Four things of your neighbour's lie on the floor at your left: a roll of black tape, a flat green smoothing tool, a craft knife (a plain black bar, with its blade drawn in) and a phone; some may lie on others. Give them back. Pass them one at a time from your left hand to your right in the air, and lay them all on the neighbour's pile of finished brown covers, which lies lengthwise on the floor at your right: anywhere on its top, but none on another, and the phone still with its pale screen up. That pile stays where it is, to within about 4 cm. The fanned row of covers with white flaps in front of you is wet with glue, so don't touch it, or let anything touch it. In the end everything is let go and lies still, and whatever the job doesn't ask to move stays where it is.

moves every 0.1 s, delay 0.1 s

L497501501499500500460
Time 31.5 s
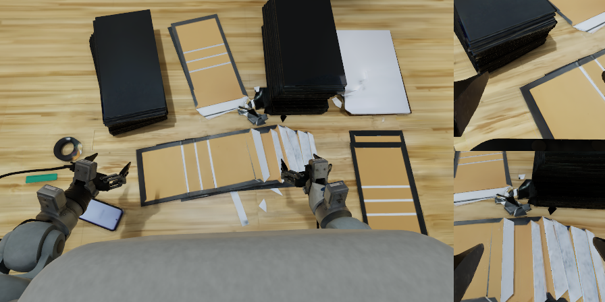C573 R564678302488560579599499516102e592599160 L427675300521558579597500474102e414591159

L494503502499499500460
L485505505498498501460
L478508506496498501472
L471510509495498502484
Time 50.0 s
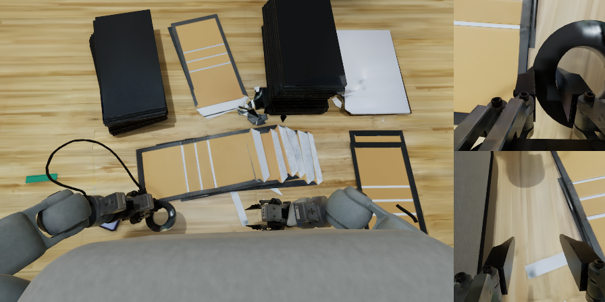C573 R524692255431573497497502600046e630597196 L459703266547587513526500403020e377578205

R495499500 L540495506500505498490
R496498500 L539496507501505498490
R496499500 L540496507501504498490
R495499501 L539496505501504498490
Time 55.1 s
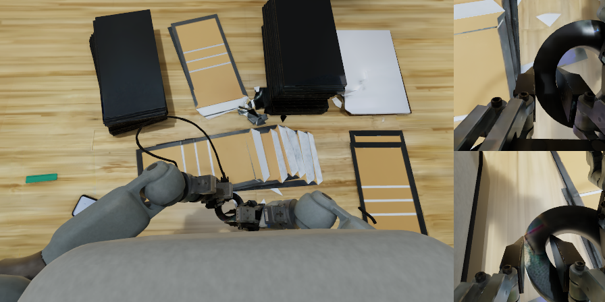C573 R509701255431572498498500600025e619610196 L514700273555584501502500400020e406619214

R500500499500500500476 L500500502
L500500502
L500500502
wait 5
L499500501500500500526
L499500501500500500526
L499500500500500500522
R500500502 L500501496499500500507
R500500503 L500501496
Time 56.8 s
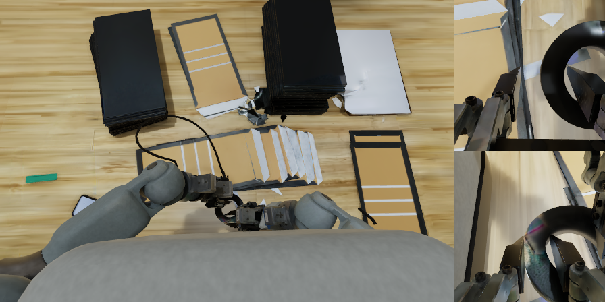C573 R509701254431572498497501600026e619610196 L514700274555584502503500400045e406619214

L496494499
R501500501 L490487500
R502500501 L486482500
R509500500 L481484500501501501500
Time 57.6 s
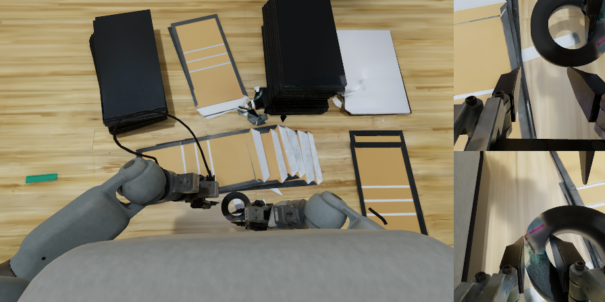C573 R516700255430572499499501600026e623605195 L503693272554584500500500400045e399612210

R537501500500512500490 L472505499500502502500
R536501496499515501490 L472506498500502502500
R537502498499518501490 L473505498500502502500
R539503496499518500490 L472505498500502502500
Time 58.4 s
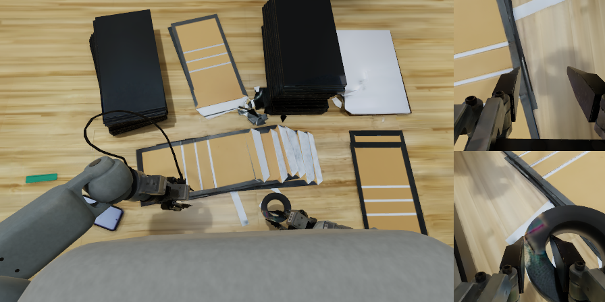C573 R545700257435569531544500590025e629584179 L482696270551586497494500400045e388600209

R537503496499519500490 L471506498500502502500e492487496
R537502496499518500490 L473504498500502501500
R538502497500518501490 L471505498500502502500
R537502498501518501490 L472505498500502502500
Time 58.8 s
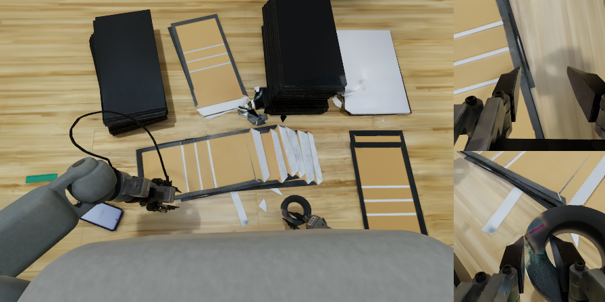C573 R560700257445568548566501575025e625578171 L472697269550587495490500400045e384594208

R538503497500519500490 L472505499500502502500
R537502498500519500490 L472505498500502502500
R537501498500518500490 L472505498500502502500
R537501498501518500490 L472505498500502502500
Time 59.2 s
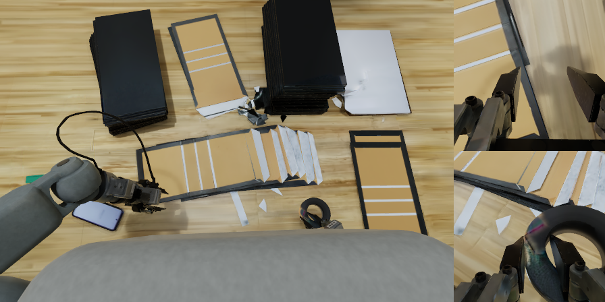C573 R575701258460567562584501554025e619575163 L461699268548588494487500401045e381588208

R537502498501518500490 L471505499501502502500
R536502498500518500490 L471505499501502502500
R537501499501519500490 L472505498500502502500
R537500499501519500490 L472505498
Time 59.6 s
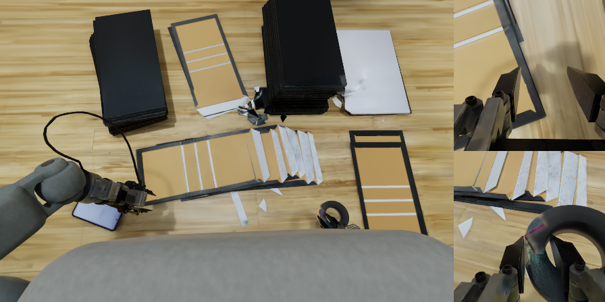C573 R590701258477566572596501529025e612574158 L451700267546589493483500401045e378583209

R536501498501518500490 L472505498500502501500
R536501499501518500490 L471505498500503502500
R536501500501518500490 L471504498500502502500
R536502501501518500490 L471505498501502502500
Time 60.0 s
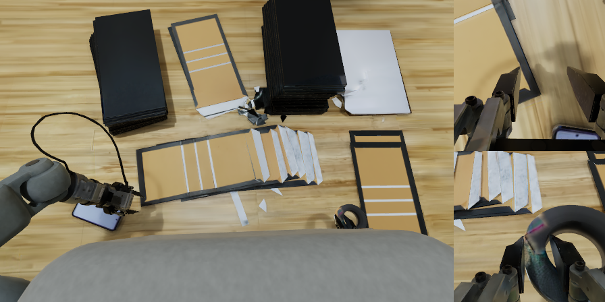C573 R605701257498564577600501502025e605575153 L440702266544589491480500402045e377578210

R537502501501518500490 L471505498501502502500
R536504500501518499490 L472505498500502502500
R536505500502519499490 L471505498500502502500
R535506500502519500490 L471504498500502502500
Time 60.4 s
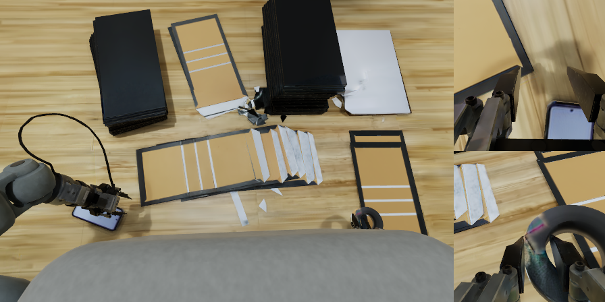C573 R620702257519563575597501476025e598579151 L430704265542590490477500403045e375574211

R536506500501518499490 L470504498500502502500
R536506501501518499490 L471505499501502502500
R535506501502518499490 L471505499501502502500
R535506501502518499490e496518508 L471504498500502502500
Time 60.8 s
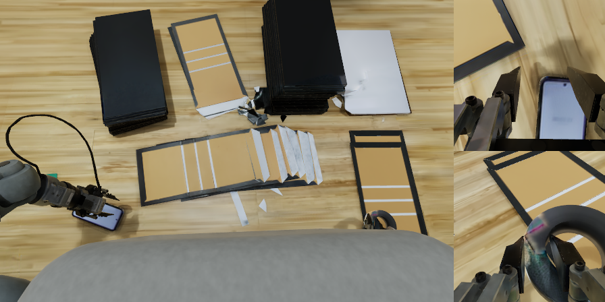C573 R635705257539561569587501450025e591587152 L419705264540591489473500404045e374572211

R535506501501518499490e501518510 L471504498500502502500
R533506502501517499490 L471504499501502502500
R533506502501518500490 L471504500501502502500
R533505501501517499490 L473504499e501503498
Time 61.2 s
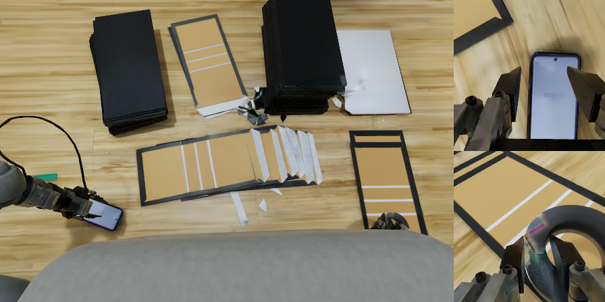C573 R649708256557560556570500429025e589595156 L409707263538592488470500405045e374571212

R528503503501514499490e505516514 L477503500501501502500e501503498
R522504502501511499490e510511513 L482503500501501501500
R511502503501505499490 L490502499
R507503501500504500490 L491502500
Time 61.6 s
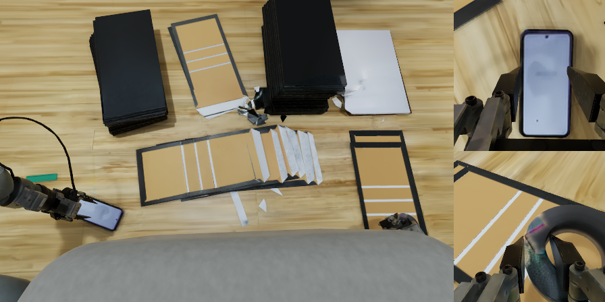C573 R660709256567558546556501417025e590601161 L401708262537592488468500405045e374571211

R510502499500506500490 L492501501500501501500
R511501501500506500490e508505507 L491501502
R509501501500504500490e510503507 L494501501
R508501502500503499490 L494501499
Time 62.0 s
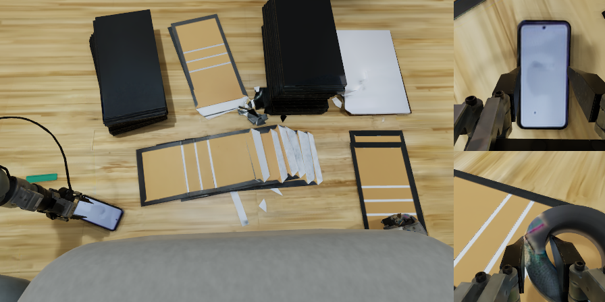C573 R664710256571558540549501413025e590604163 L397709262536593488468500405045e374572211

R505502500 L496501500
R505502501500503500490 L495501500500501500500
R507502500500504500490 L495501500
R506501501501503500490e508501505 L495501499e498496504
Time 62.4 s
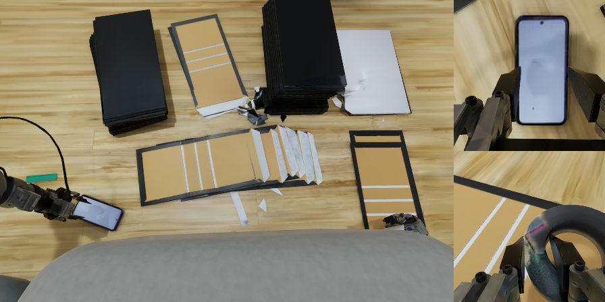C573 R666711256573558537545500411025e591605165 L396709262536593487467500406045e374572212

R503500500e509498503 L498501499e498496504
hold
hold
hold
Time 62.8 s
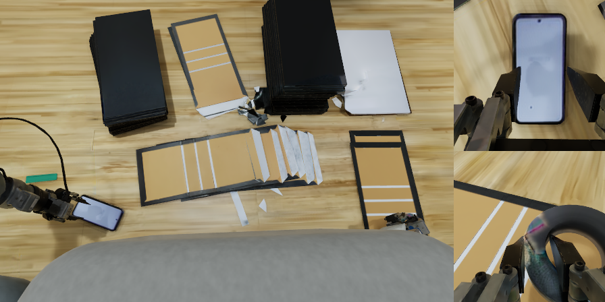C573 R667711256573558536543501410025e593605166 L395709262536593487467500406045e374572212

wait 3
R504504501 L498505501501500500540
R508508501 L497511502501501500540
R516516503 L495523502500500500540
R521523505 L493531503500500500528
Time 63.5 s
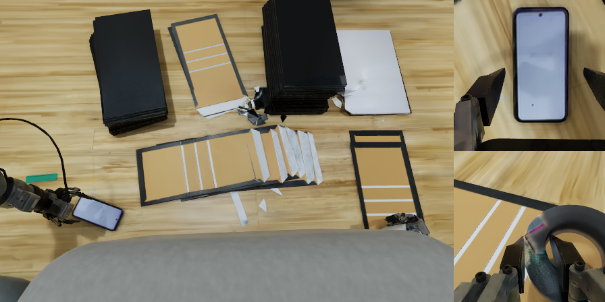C573 R669713256573558536543501410025e594606167 L394712262535593488466501406080e375575212

R515515503 L495520502500499500516
R509512501 L496517502499499500507
R506512502 L495520503
R506512502 L497522501e507518509
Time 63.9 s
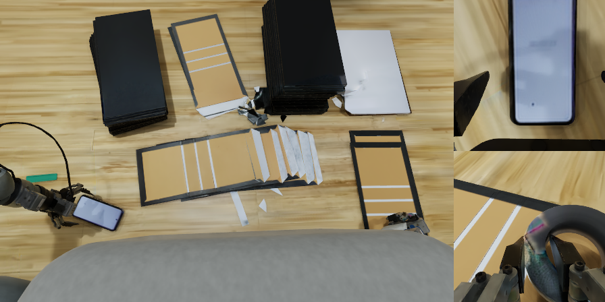C573 R675719257573558536543501410025e595610172 L391721263535593487466500406101e379585213

R504510502 L497518500e504511509
R502508501 L498514500
R500506501 L501512500
R499505501 L500510500
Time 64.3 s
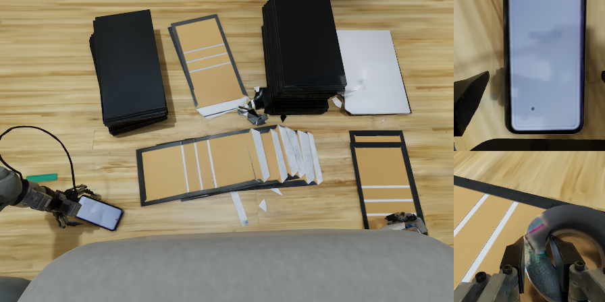C573 R676723257573558536543501410025e596612175 L390728264535593487466500406101e381591216

R499505501 L500509500
R499503501 L501506500
R499503502 L502506500e499499506
R499504502 L501507500e499499507
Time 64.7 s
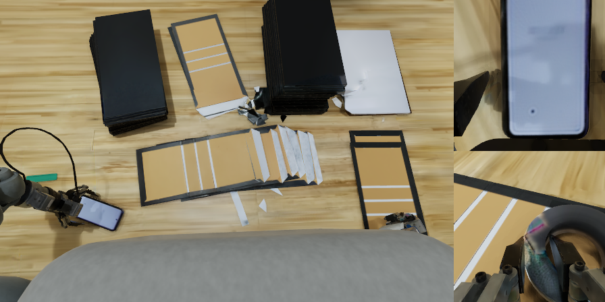C573 R676724257573558536543501410025e595613176 L391731264536593487466500406101e383593217

R499504502 L499507498
R499503501 L499504499
L502502500
hold
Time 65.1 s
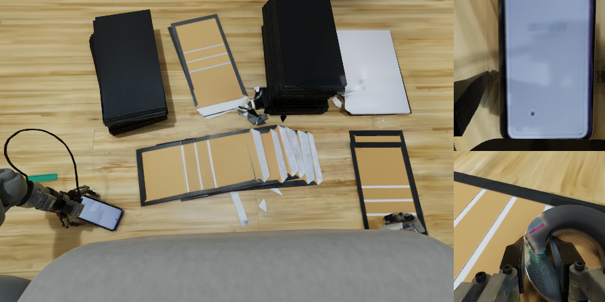C573 R676726257573558536543501410025e595614176 L390733264535593487466500406101e383594219

L502500500
L502501499
L502501499
L502500499
L501500500
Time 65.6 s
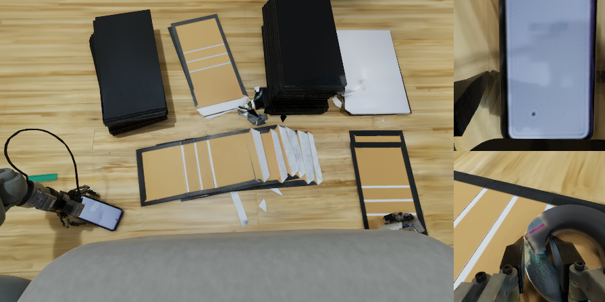C573 R676726257573558536543501410025e595614177 L390733264535593487466500406101e383594219

hold
hold
R500500500499500500517 L500500500500500500460
R500500500499500500517 L500500500500500500460
R500499501500500500514 L500500500500500500460
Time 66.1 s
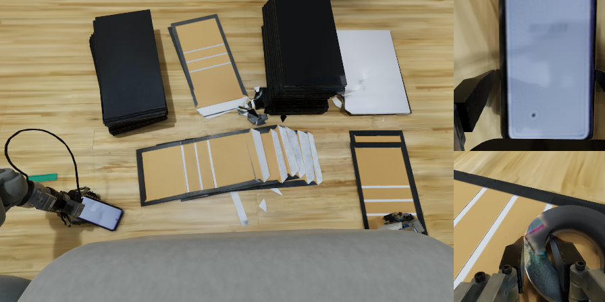C573 R676726257573558535543501410031e595614177 L390733264535593487466500406088e383594219

R500499501500500500505 L500500500501500500460
L500500500501500500460
L500500500500500500460
hold
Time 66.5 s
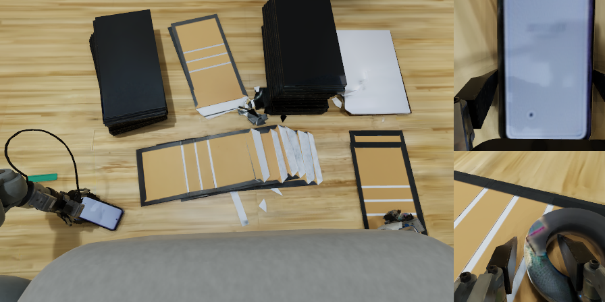C573 R676726257573558536543501410041e595614177 L390733264536593488466500406084e383594219

hold
hold
hold
hold
R499497499500500500540 L500496500
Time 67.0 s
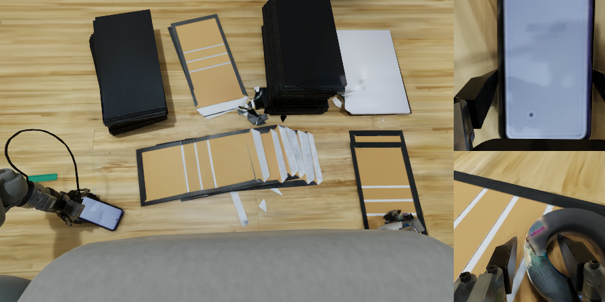C573 R676725257573558535543501410041e595614176 L390733264535593487466500406084e383593218

R499493499500500500540 L500493500
R497484498500500500540 L500483500
R497476498500500500531 L499474500
R493471498500498500519 L502470499
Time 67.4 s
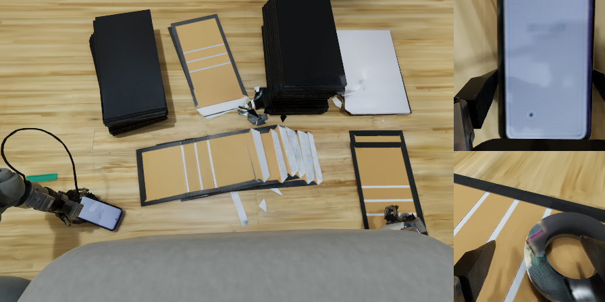C573 R675721257573558535543500410087e596611173 L391728264536593488467500406084e381589217

R489469499501496500509 L507470496500500500490
R482474499500491500500 L515475492500498499490e486465498
R477479499500487501500 L520479490499496499490e488467500
R471485498499483501500 L525483484498496499490
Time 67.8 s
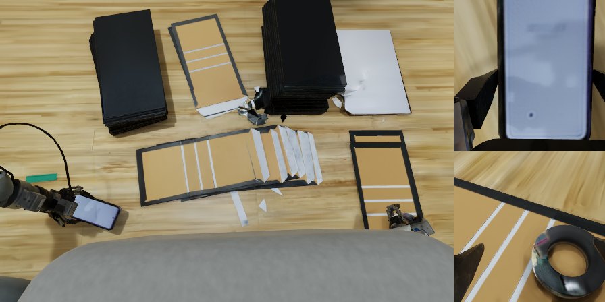C573 R669711257570558542551501414101e597602165 L393718263536593490471501404084e375577216

R467489498499481501500 L527485483499495498490
R466491498499480501500 L528486483499495498490
R467490498498480501500 L527486483499495498490
R467490497498481501500 L528485484499495498490
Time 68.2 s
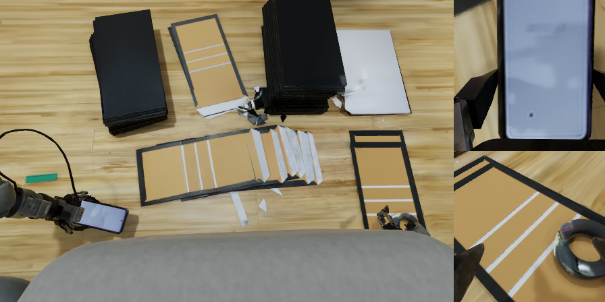C573 R656706257555560559573501431101e601590159 L403712259538592493480501402084e372566216

R467490498499481501500 L527485482498495498490
R467491498498480501500 L528486484499495498490
R468491498498480501500 L529488486499496498490
R467490498499481501500e511478498 L531491490499497498490
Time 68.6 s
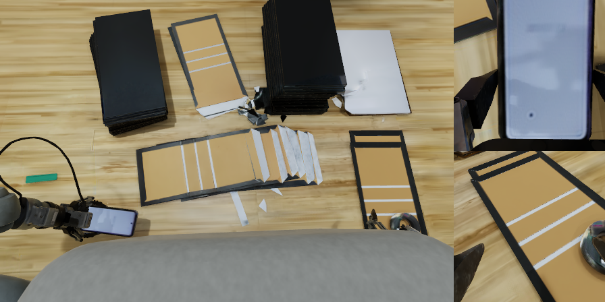C573 R643701257535562570589500455101e607579156 L413706254541591496489501401084e371557218

R467490497498481501500e510479499 L532493495
R468489498498481500500 L532495498499499498490
R470488500499481500500 L533496501
R468490499499481500500 L534497504500499498490
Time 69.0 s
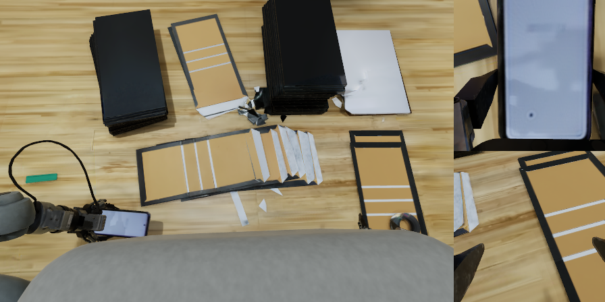C573 R629697257514563576598500482101e613571157 L424705252542591496492500400084e371556218

R468491499499480500500 L535496506501499497490
R466493500498480501500 L534496505
R467495501498481500500 L533497505
R466496502499481500500 L534496506500500498490
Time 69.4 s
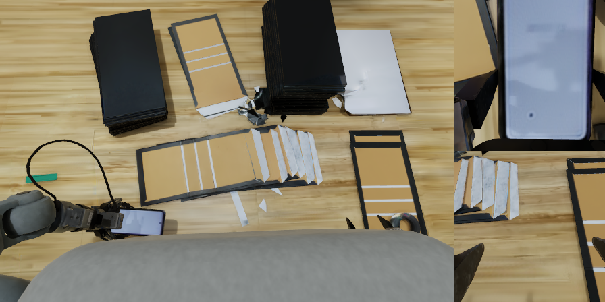C573 R616694258492565576599500510101e620564161 L437704253543590497494500400084e372562216

R465497502499480500500 L535496506500499497490
R466498503498480500500 L534496506
R466498503498481500500e513498514 L533496505500500498490
R465497503499481500500e512500514 L534496505500500497490e507523489
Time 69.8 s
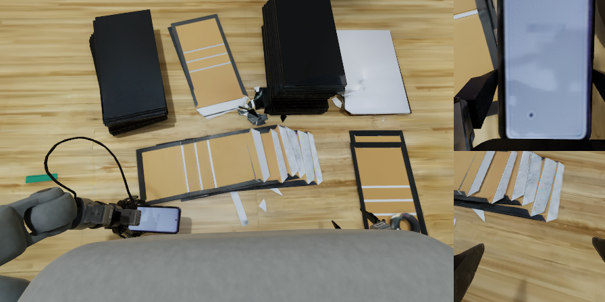C573 R601693259471567569592500538101e627562167 L449704255545589498495500400084e373569213

R466496505500481500500 L533497504e508524488
R466497506499480500500 L533496505501499498490
R466497505499480499500 L533496505501499498490
R465496506500480499500 L534496504500499498490
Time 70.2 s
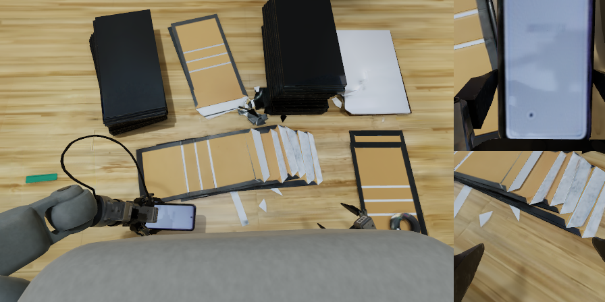C573 R588692260454568557578501563101e633562175 L461703257547588499496500400084e377579210

R464497505499481500500 L534496503
R465497505499481500500 L534496504500500497490
R465496505500480500500 L534496504500499497490
R465496505500480499500 L532497503
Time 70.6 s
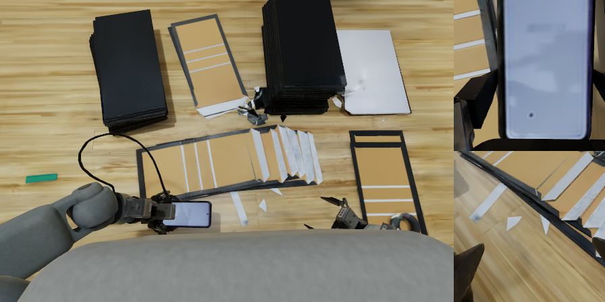C573 R574692261441570540557501582101e639564185 L474703259549587499498500400084e381588208

R465496506500480499500 L534496503500500498490
R465495506500480500500 L534495504501500497490
R466496506500481500500 L533496503
R465496506500481499500 L533496502500499498490
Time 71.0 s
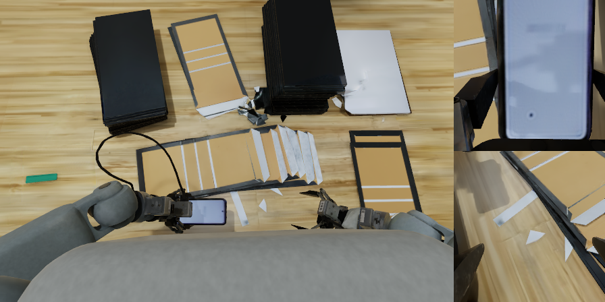C573 R560691262433571521531502595101e643569196 L486703260550586500499500400084e386597208

R464496507501480499500 L534496503
R464496508501483500500 L533496503500500498490
R464497508501486500500 L533496504500500497490
R466497506501490501500 L529497503e520521497
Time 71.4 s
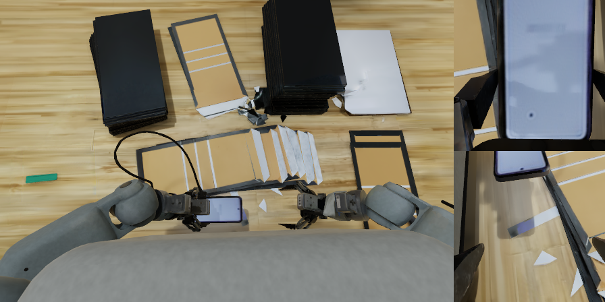C573 R546690263432573502505502600101e641581203 L499702262552585501501500400084e393606209

R470498505501495501500 L524498502e519518495
R476500502500497500500 L520498502500499499490
R485499500 L510499501
R488499501 L509499501
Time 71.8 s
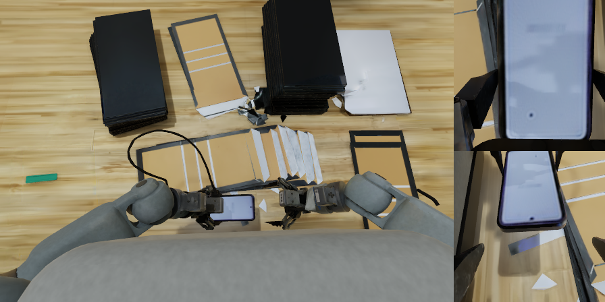C573 R536690264431573497498501600101e637591205 L508701263553585501502500400084e400612208

R489501500 L510499502
R487500499 L512498501500500498490
R490500499 L508498500e508506494
R491500500 L507499500e509506493
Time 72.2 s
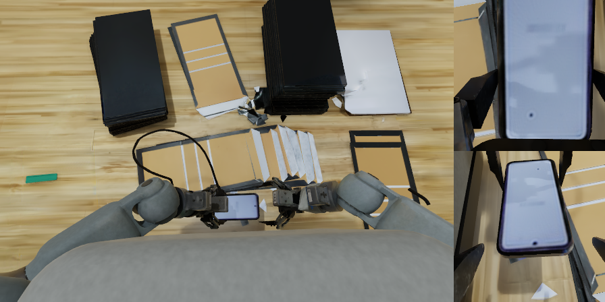C573 R532691264431573497498501600101e635594205 L511701264554584502502501400084e402614208

R493500500 L506499500
R493499500 L506499500
R493500499 L506499500
R493500500 L506498500
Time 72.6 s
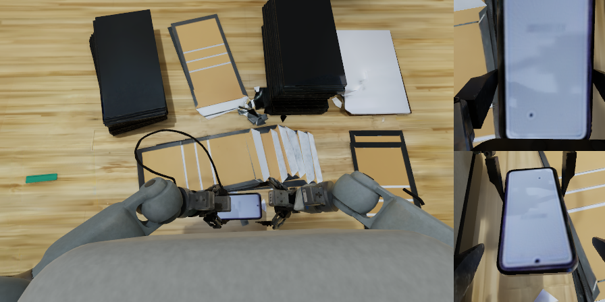C573 R529691264431573497498501600101e634595204 L513701264554584502502501400084e404616207

R496500500 L503499499e506503495
L502499499e505502494
L501499499
hold
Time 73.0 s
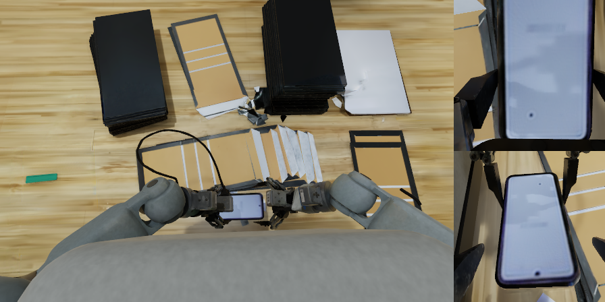C573 R528691264431573497498501600101e633597204 L514701264554584502502500400084e406617206

hold
R496504499
R493508499501501500500
R490513498
R489515498
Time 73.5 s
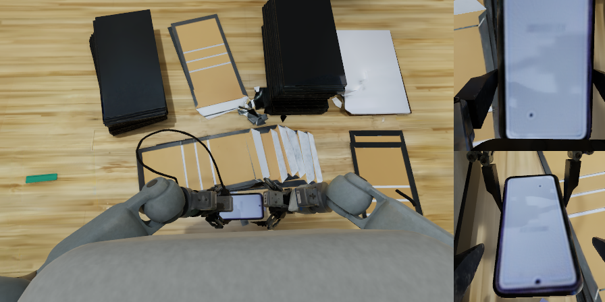C573 R526692264431573498498500600101e632599204 L514701264554584501502500400084e406617206

R490513499
R495509500
R496507500
R496507500
